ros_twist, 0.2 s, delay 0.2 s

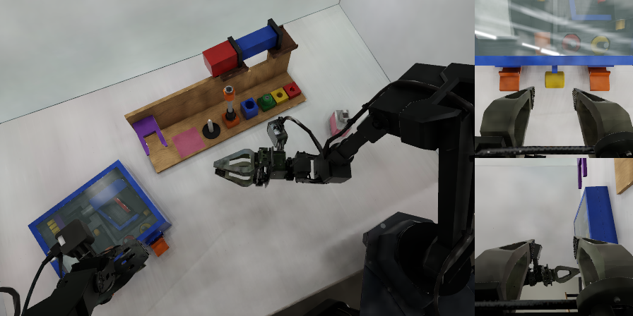R 351 -55 157, 54 84 0, -3 2 -100, 45. L 280 220 92, 14 2 -99, 17 -98 0, 48. Camera 153 15 763, 31 -17 -94, -51 -86 -1

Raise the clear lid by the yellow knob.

right_twist: {linear: {x: 0.000, y: -0.001, z: 0.004}, angular: {x: 0.00, y: 0.00, z: 0.00}}
right_gripper: {position: 0.044}
left_twist: {linear: {x: 0.000, y: 0.000, z: 0.000}, angular: {x: 0.00, y: 0.00, z: 0.00}}
left_gripper: {position: 0.048}
